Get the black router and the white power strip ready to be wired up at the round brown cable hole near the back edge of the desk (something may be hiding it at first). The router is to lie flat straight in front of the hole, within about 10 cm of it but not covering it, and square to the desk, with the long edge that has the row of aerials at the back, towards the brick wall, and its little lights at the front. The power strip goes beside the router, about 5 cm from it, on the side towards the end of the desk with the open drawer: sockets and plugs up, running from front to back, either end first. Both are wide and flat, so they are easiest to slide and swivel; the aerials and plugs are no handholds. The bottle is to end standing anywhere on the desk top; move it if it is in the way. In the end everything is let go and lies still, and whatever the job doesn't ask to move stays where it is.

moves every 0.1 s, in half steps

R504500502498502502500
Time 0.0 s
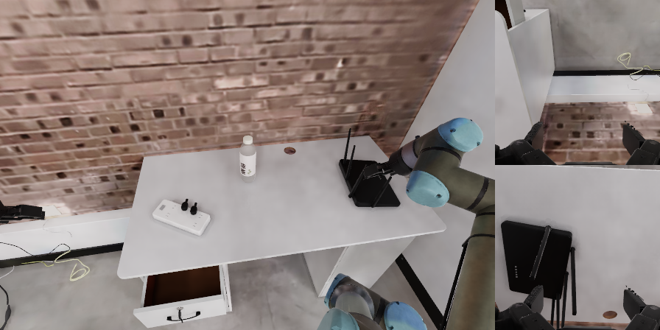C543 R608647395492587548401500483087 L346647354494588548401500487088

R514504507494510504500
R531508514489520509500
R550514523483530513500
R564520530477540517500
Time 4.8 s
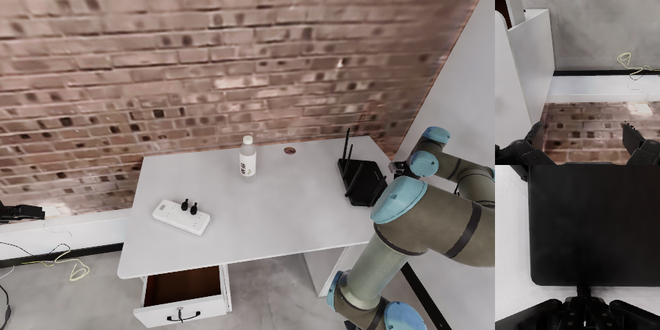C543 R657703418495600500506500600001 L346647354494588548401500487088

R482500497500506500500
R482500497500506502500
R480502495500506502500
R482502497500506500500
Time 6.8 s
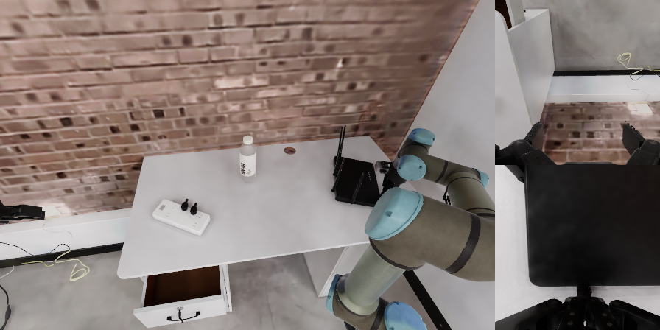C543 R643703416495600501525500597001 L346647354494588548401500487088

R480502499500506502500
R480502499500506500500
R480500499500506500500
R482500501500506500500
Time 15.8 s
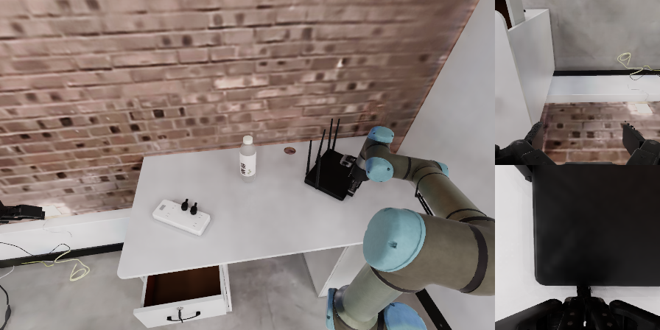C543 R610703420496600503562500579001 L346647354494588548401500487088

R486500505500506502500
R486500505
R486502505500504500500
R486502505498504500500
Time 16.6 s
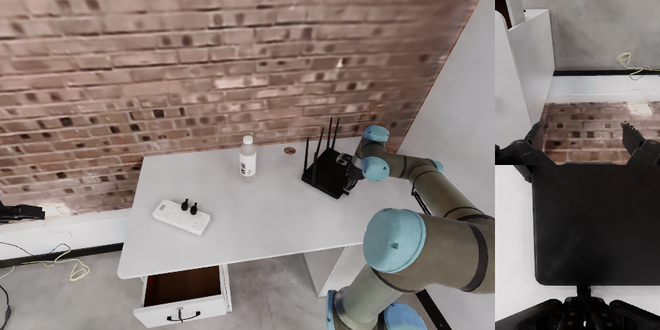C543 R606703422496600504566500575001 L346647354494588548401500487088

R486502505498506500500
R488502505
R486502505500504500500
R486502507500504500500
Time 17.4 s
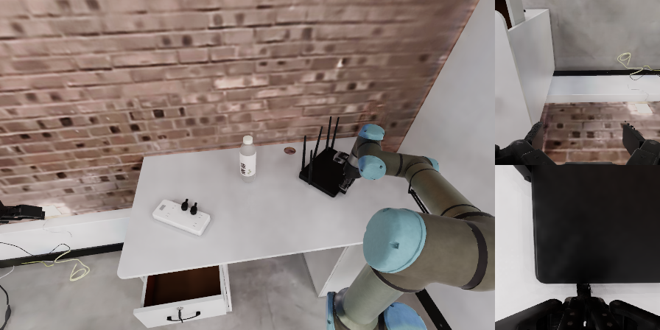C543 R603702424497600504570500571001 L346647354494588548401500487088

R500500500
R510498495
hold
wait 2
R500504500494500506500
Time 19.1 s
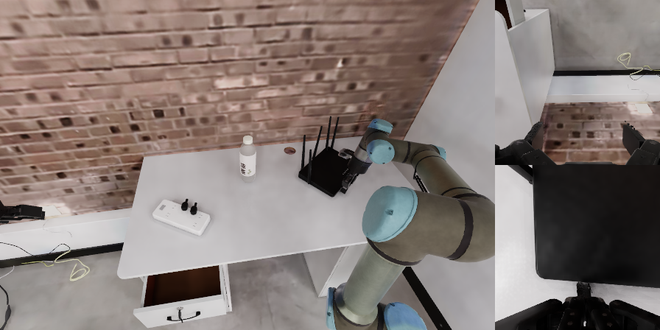C543 R604703424477596485567527570001 L346647354494588548401500487088

R493502508483502517500
R490500507492502506500
R490500505500504500500
R488498507
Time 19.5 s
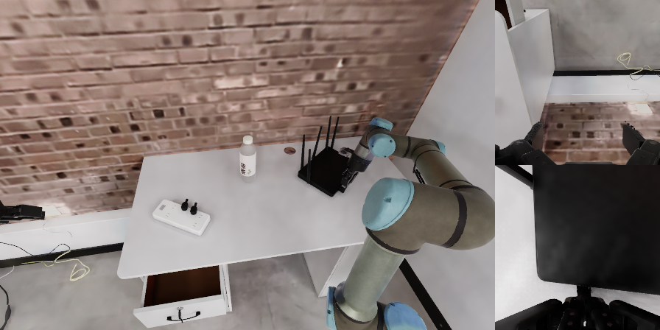C543 R602703425472594480566534567001 L346647354494588548401500487088

R490500507500504502500
R490500507
R490500507500504500500
R490500505500504500500
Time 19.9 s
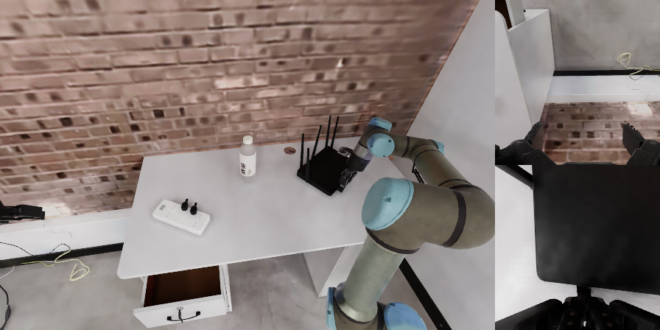C543 R601703426471594481567534565001 L346647354494588548401500487088

R490500507
R490500507502504502500
R490500507
R488500507500504500500
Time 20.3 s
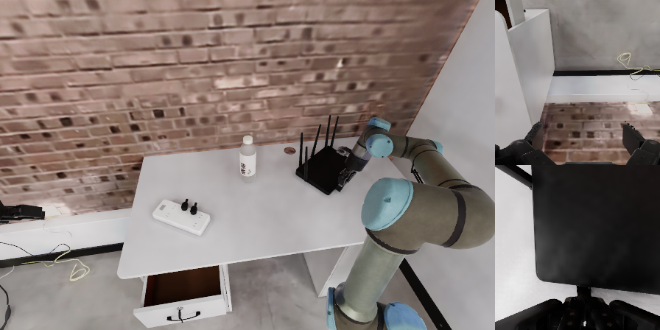C543 R599703427470594482569534564001 L346647354494588548401500487088

R490498505500504500500
R490498505
R490500507500504500500
R490498507
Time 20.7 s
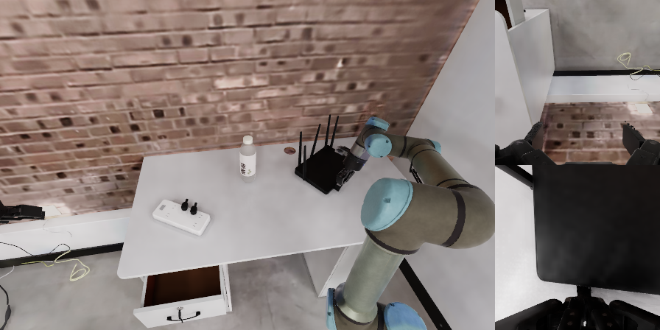C543 R598703428470594482570534562001 L346647354494588548401500487088

R490500507500504500500
R490500507500504500500
R490500507
R490500507500504500500
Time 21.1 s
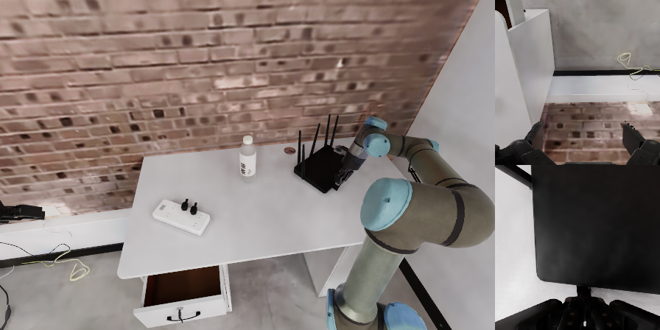C543 R597703429470594483572534560001 L346647354494588548401500487088

R490500507
R490500507502504500500
R494500504
R496500502
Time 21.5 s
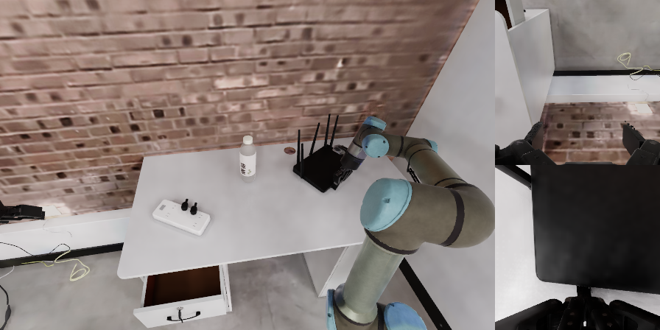C543 R595703430470594484573534559001 L346647354494588548401500487088

R502498496
R507496490
R507484490
R507474492
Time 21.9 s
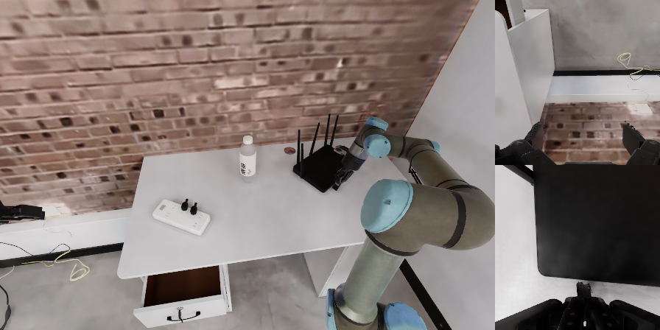C543 R596702428469594484573534559001 L346647354494588548401500487088

R504466496
R506466494
R506464496
R506464496
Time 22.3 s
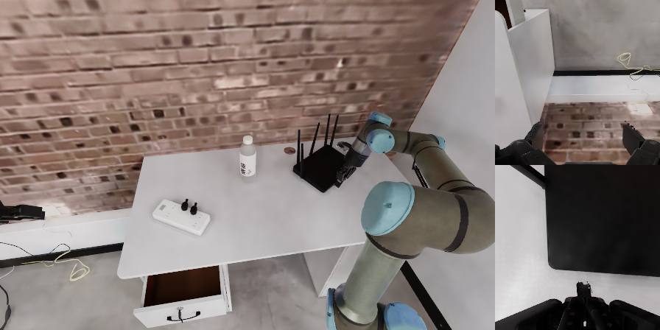C543 R597696427469594484573534559001 L346647354494588548401500487088

R506464496
R504472496
R504484498
R502494500
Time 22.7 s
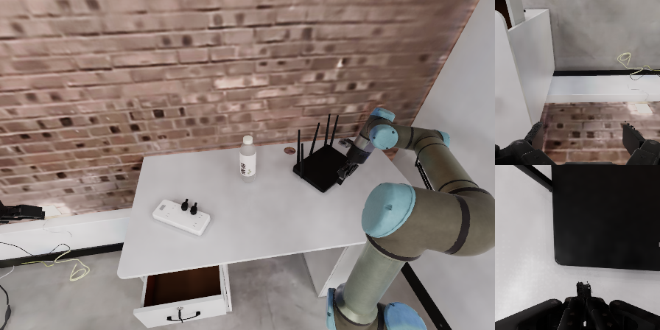C543 R598692427469594484573534559001 L346647354494588548401500487088

hold
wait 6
R502500506502496502500
R507500514506490504500
R513500523510482505500
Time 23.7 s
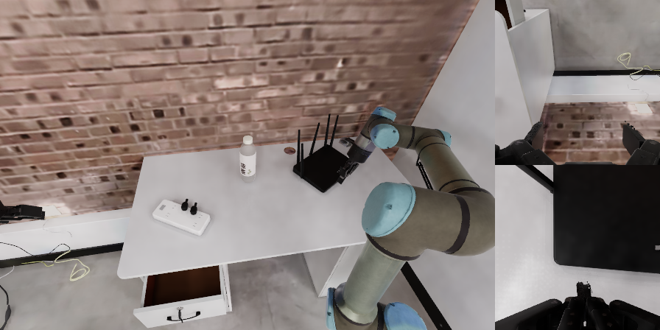C543 R599691428469594485570533563001 L346647354494588548401500487088

R518502531514478505500
R520502539516472505500
R525502543518468507500
R529502548522462507500
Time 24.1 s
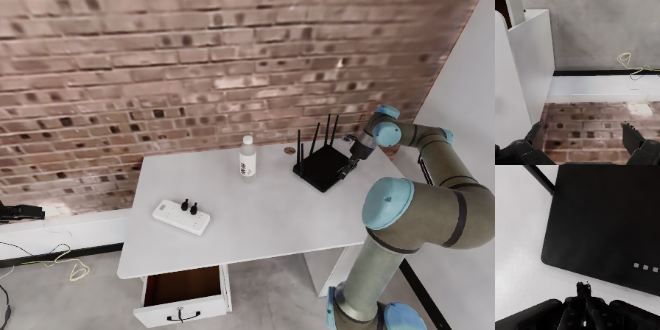C543 R603691435468594490556528578001 L346647354494588548401500487088

R533502552524460506500
R534502556526456506500
R538502556528454504500
R540502558530452504500
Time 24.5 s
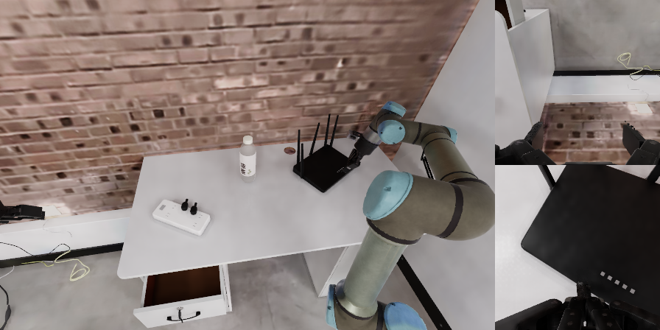C543 R609691445467594497530514594001 L346647354494588548401500487088

R542502560530452502500
R544502559530450502500
R546502557530450500500
R548502557530450500500
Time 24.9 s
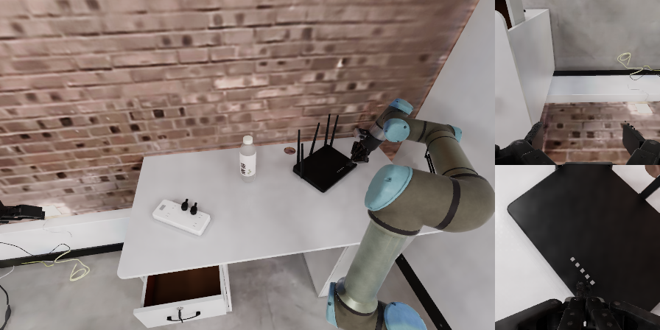C543 R617691455466594505499495600001 L346647354494588548401500487088

R548502555530452498500
R545504553530452496500
R543504549530454494500
R543504547528458494500
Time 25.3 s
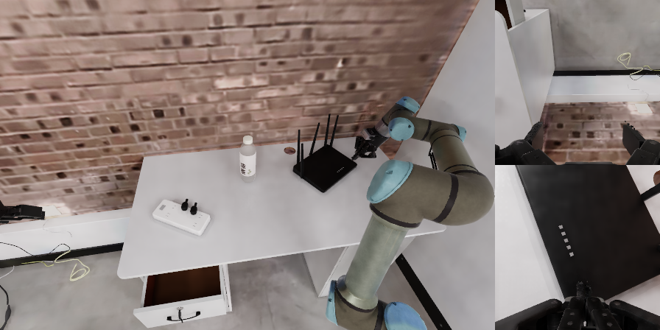C543 R626691465466593512469477592001 L346647354494588548401500487088

R541502542524462495500
R538502538522464495500
R532504532520468495500
R528504528518472495500
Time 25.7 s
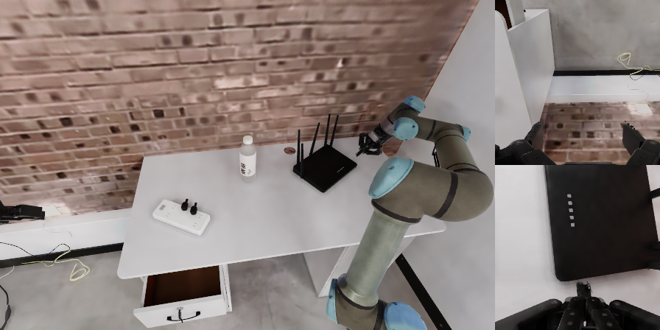C543 R633691471466592518449466579001 L346647354494588548401500487088

R523504523514478497500
R517504517510484497500
R511504511506492498500
R504504506
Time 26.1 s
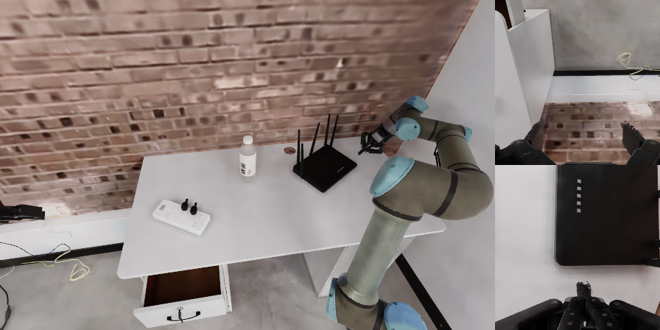C543 R636691474466592520441462572001 L346647354494588548401500487088

R502504502
R500504500
R498504500
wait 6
R498510500
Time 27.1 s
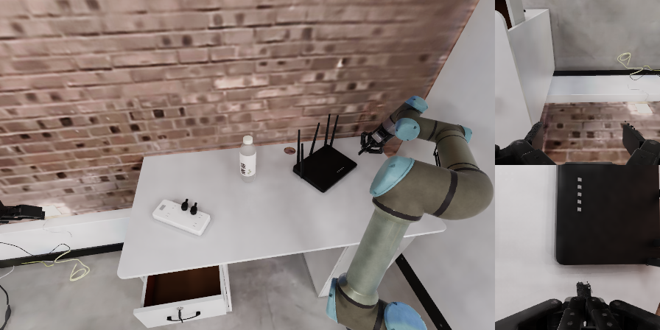C543 R636691474466592520441463571001 L346647354494588548401500487088

R496522500
R494530498
R494530498
R496528498
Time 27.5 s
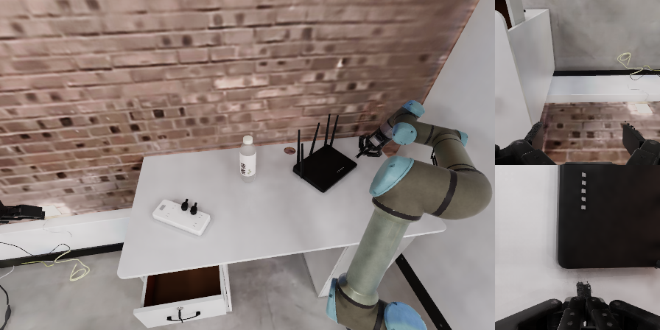C543 R635696474466592520441463571001 L346647354494588548401500487088

R496528498
R498530498
R496530498
R492522493
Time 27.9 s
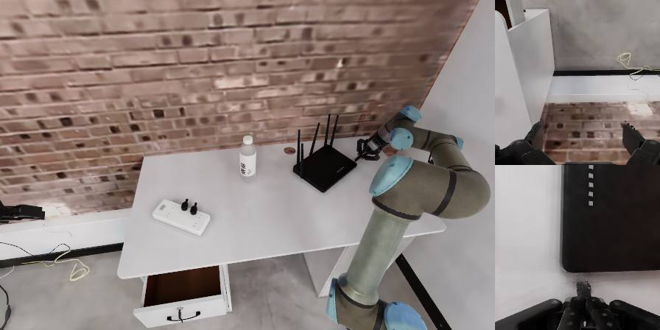C543 R634702474466592520441463571001 L346647354494588548401500487088

R485514487
R485504487
R489498491
R492496493
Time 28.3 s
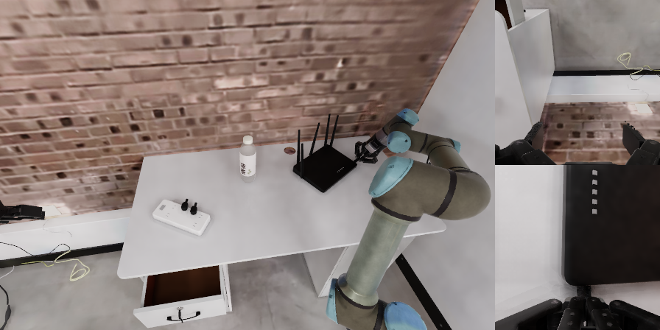C543 R632703472466592520441463572001 L346647354494588548401500487088

R491496491500502500500
R491496489
R491496489500504500500
R491496489500504500500
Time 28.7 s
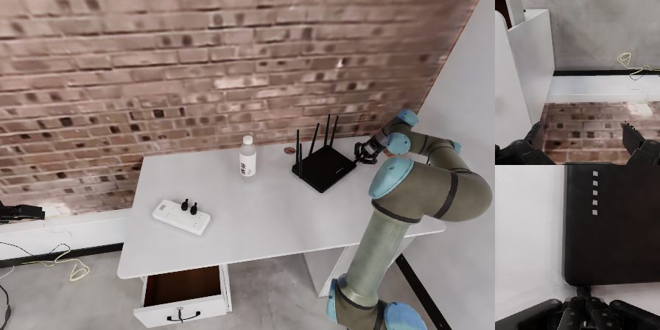C543 R630703470466592520442463573001 L346647354494588548401500487088

R491496491500506500500
R491496491
R491498491500504500500
R491498489
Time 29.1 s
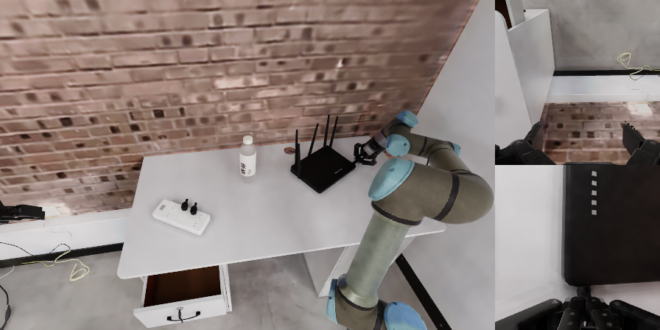C543 R629703468467592521444463574001 L346647354494588548401500487088

R491498489500504500500
R491496489500504500500
R489496491500506500500
R491496491
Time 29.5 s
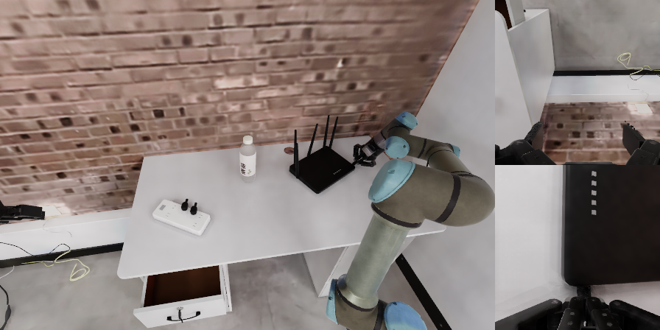C543 R628703467468592522447463576001 L346647354494588548401500487088

R491498491500504500500
R491498489
R489498489500504500500
R489498491500504500500
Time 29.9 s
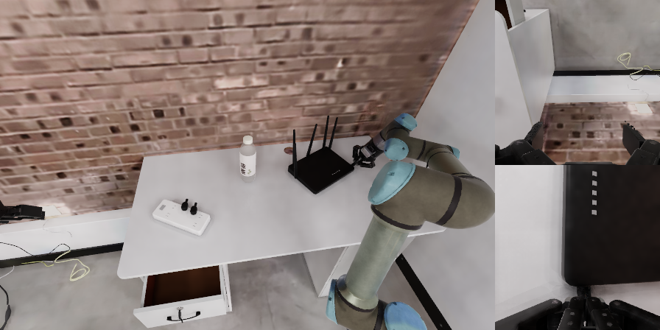C543 R627703465468592523448463577001 L346647354494588548401500487088

R491496491500506500500
R491496491
R489498489500504502500
R489498491500504500500
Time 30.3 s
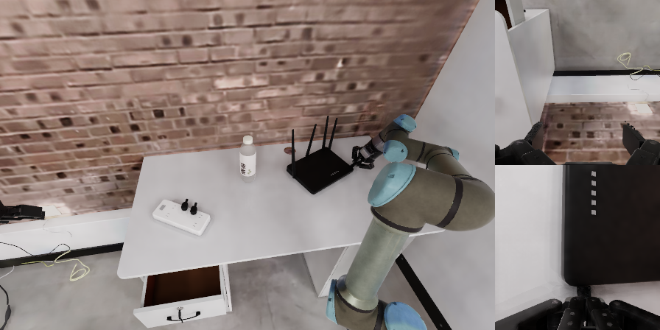C543 R625703463468592524451463579001 L346647354494588548401500487088

R489498491
R491496491500504500500
R491498491
R491498491500506500500
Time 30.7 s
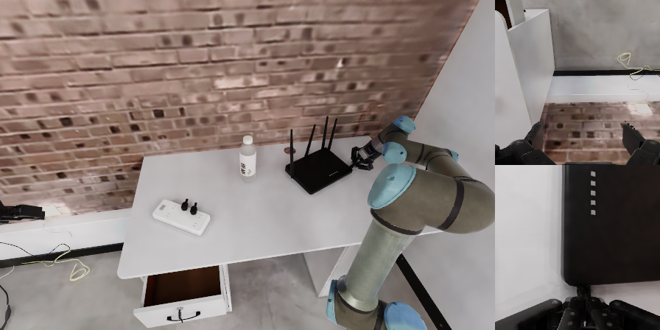C543 R624703462469592525453463580001 L346647354494588548401500487088

R491498491
R489496491500506500500
R489496491
R489496491500504500500
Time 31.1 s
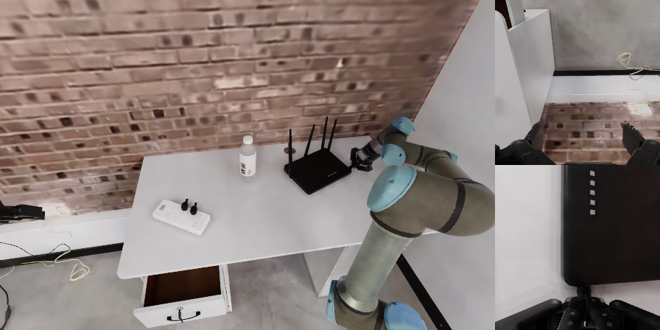C543 R622703460470592526455463581001 L346647354494588548401500487088

R489498491500504500500
R489498491
R489498491500504500500
R489496491
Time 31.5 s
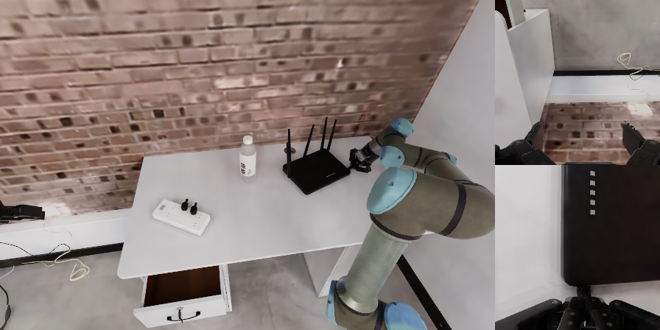C543 R621703459471592526457463582001 L346647354494588548401500487088

R491496491500504500500
R491498491500504500500
R490498493500506500500
R492498495
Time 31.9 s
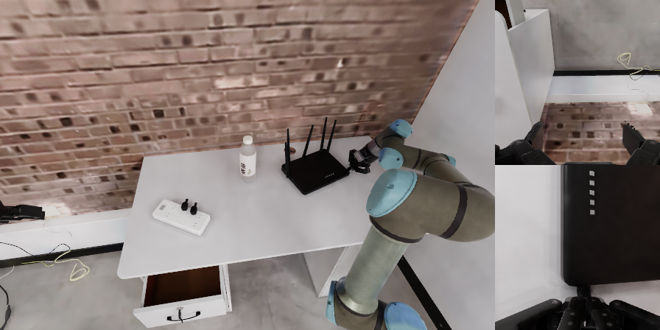C543 R619703457472592527459463584001 L346647354494588548401500487088

R494498494
R494498494500502500500
R494498494
R492498495
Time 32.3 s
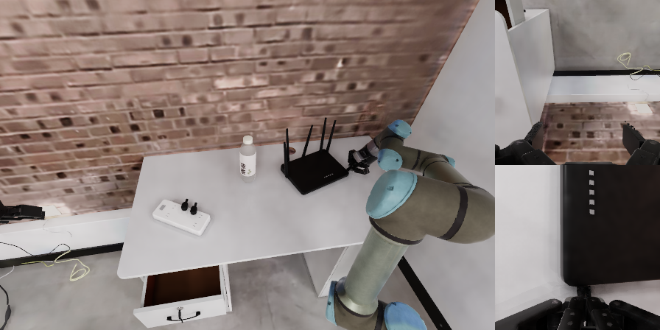C543 R619703457472592527461463584001 L346647354494588548401500487088

R494498494500502500500
R494496494
R494496494
R494498496500502500500
